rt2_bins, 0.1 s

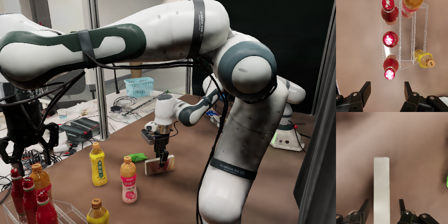R 461 138 58, 5 6 -100, 82 -58 1, 50. L 397 793 412, -2 0 -100, -15 -99 0, 60. Camera -169 1082 762, 49 -80 -35, -85 -53 0

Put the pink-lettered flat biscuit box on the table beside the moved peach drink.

0 127 127 141 128 128 128 109 128 128 128 128 128 128 81
